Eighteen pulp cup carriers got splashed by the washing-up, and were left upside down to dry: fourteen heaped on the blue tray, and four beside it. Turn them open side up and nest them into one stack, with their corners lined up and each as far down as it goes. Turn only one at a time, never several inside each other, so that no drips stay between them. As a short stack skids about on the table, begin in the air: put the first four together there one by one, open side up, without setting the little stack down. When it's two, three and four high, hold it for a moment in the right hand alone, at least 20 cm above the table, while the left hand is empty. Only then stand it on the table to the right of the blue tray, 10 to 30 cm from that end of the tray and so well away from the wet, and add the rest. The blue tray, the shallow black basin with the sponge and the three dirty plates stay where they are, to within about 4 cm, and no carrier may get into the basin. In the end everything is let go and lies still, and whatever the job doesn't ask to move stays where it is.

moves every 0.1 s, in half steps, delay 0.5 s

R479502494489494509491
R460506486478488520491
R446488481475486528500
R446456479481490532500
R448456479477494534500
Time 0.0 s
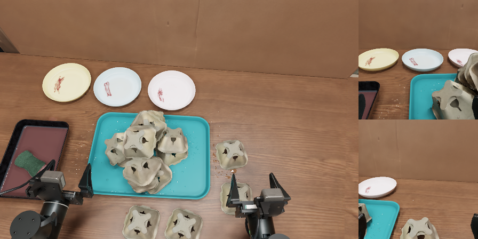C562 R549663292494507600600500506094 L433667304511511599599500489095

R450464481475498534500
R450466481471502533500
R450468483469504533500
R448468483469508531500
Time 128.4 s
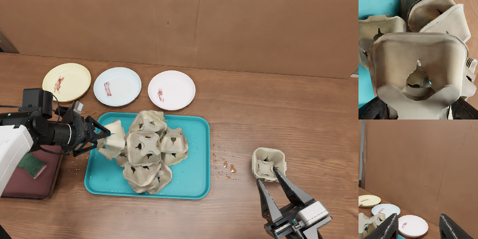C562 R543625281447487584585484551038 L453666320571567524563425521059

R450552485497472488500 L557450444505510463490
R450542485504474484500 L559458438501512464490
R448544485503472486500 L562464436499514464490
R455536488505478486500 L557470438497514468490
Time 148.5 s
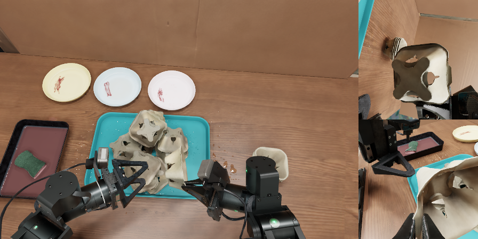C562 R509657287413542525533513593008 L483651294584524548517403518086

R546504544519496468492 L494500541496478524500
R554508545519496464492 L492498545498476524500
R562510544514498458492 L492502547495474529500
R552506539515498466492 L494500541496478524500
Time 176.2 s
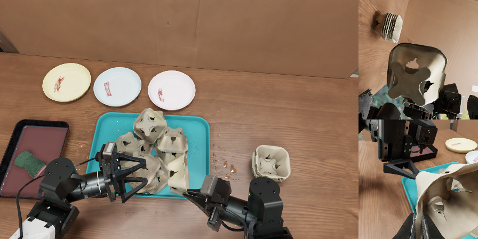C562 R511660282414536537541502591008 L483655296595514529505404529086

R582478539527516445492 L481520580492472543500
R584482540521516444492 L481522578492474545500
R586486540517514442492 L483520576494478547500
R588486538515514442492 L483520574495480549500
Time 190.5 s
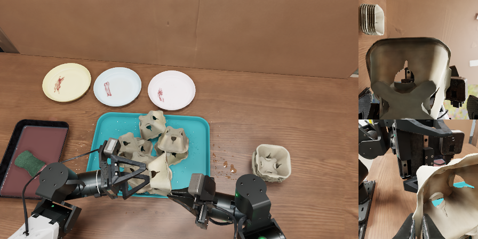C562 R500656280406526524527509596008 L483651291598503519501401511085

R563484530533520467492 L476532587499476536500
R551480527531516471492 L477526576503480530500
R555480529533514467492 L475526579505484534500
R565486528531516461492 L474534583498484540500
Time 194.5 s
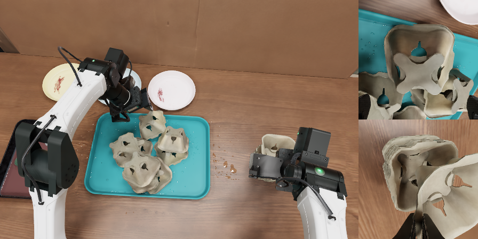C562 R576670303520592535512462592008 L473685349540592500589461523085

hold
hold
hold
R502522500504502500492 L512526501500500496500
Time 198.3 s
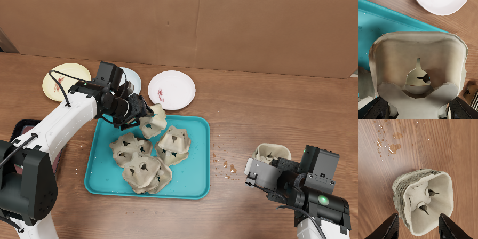C562 R563665298493585552531452582037 L479678342560578518574437523056

R401478471500482562500 L512434431510496459490
R402478463498480562500 L513436428508500457490
R408478456496478563500 L515436426508502459490
R409478448494476561500 L517438422506506459490
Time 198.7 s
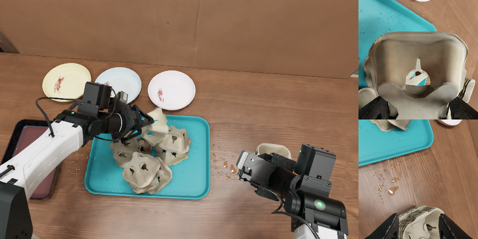C562 R551659301471575559540454579037 L481672332572563529559422521056

R414476442491474559500 L519438420506510459490
R416474438489472559500 L519442420504512459490
R420476437487470557500 L518444418502516462490
R422476435485468558500 L516446416501518464490
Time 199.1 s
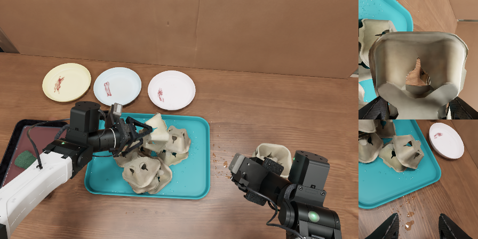C562 R539657297449563558547464581037 L483666322583544534541410516056

R426478437485466554500 L515448420501518468490
R434480440484468548500 L513454428501518472490
R443484447482472540500 L511460441500516476490
R462492461483480530500 L505470463499510484490
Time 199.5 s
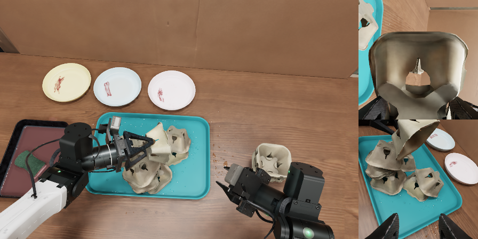C562 R528654289429549551546477586037 L485659309592523531522403508056

R467498471482482524500 L503472470499508488490
R468502477486484519500 L503468472503506490490
R466504477486484517500 L503468472507508489490
R470506479485486515500 L502468476507506489490
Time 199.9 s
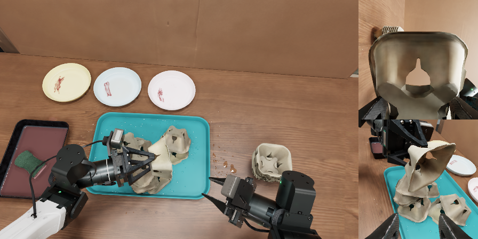C562 R518651282415533540539488591037 L488654298597507522506400504056

R474508482485488513500 L502472480507506491490
R476510482485488511500 L502474480505504491490
R478512482485488511500 L502474482507504491490
R478510484487488511500 L500474482505504491490
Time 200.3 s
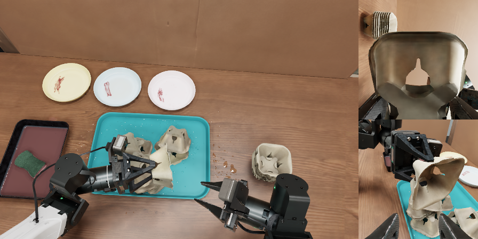C562 R514649280410527535534493594037 L489652293598502517502400506056

R483512486487490509500 L499478488505502493490
R489512487488492505500 L499482492
R493512489490494505500 L498482496
R493512491494494503500 L498482498506498497490
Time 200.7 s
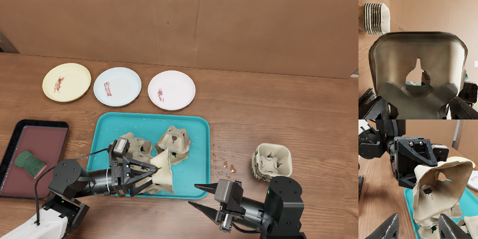C562 R511649279408524531531497595037 L489650290599498514498400504056

R493512491494494503500 L498480500506498497490
R493512491494492503500 L498480500506498497490
R495508492496494502500 L498482500506498497490
R495504494 L498488502
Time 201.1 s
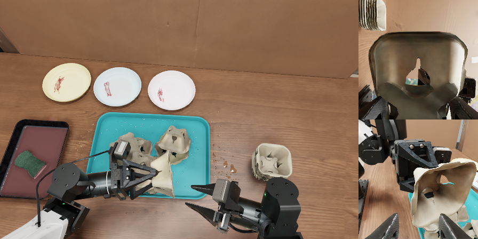C562 R509649278407522529530500595037 L489650289599497512496400505056

R498502496 L498492504
L500494504
L500494504
L500494504
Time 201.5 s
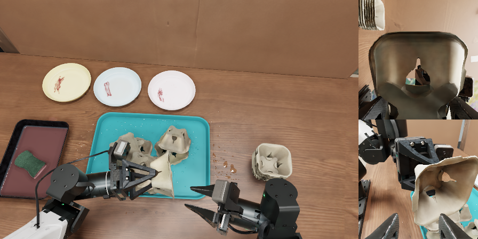C562 R509649277406522528529502596037 L489649288599496512496400503056

L500494504
L500496504
L500494504
L500496504
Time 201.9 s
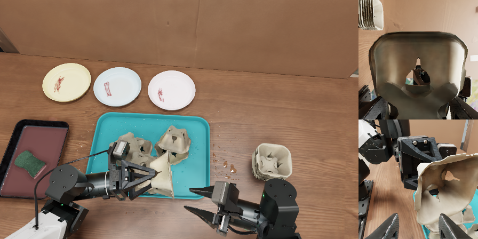C562 R508649277406521526527502596037 L489648288599496512496400503056

L500496504
hold
hold
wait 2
R479508508
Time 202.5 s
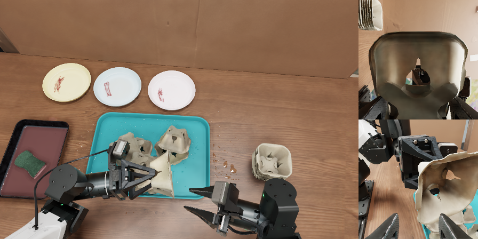C562 R508649277406521526527502596037 L489648288599496512495400503056

R457514516
R454518518494504499500
R464522523488510497500
R476516524490514497500
R482510524494512497500
R492506519496512498500
R497502514498510498500
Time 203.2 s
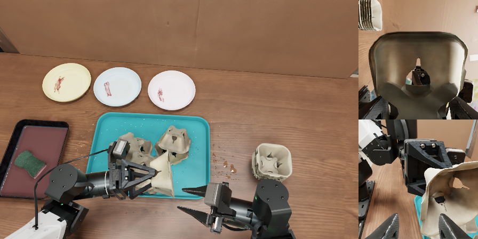C562 R502650277404520521521498598037 L489648288599496512495400502056

R501500510498508500500
R501498508500506500500
R501498506500506500462
R501498506500506500462
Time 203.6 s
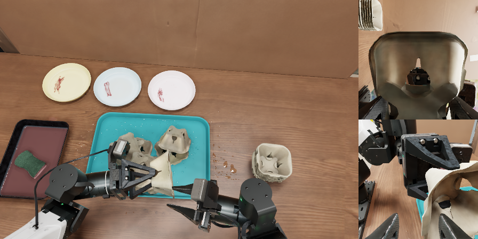C562 R498653279405522523524502597037 L489648288599496512495400503056

R500498504500504500488
R500498502500502500492
R500498500500500500492
R500498500500500500492
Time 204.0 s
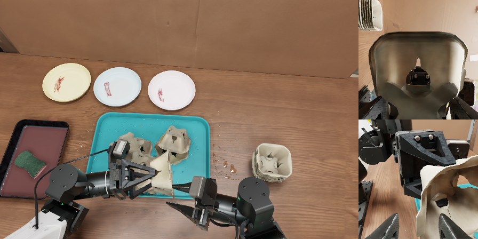C562 R498653280406523524526503597012 L489648288599496512495400503056

hold
hold
L480502498500498502531
L458504498500494504531
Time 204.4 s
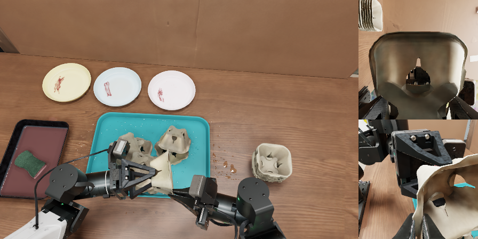C562 R498653280406523526527503596008 L489648288599496513495400503056

R523500512501500490492 L459510516503484516524
R546504524502502480492 L472522527505480528500
R562488542513500471492 L490516541515480535500
R563474554527494463492 L495502555528478538500
R540470542534490473492 L496496543529484527500
